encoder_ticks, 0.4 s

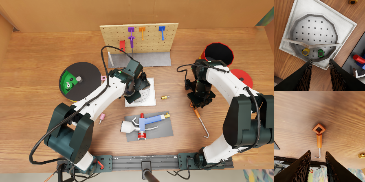R joints 2 106 69 -73 7 -18, 243 -264 64, -34 -13 -93, 35 -94 0, 31. L joints -31 107 73 -48 5 30, 309 48 67, 8 -15 -98, -87 -49 0, 35. Camera 68 26 801, 34 0 -94, -3 -100 -1
2066,3259,2834,1219,2127,1840,31,1699,3262,2877,1505,2105,2387,35

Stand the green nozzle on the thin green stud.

2066,3259,2834,1219,2127,1840,31,1697,3289,2858,1548,2109,2424,31
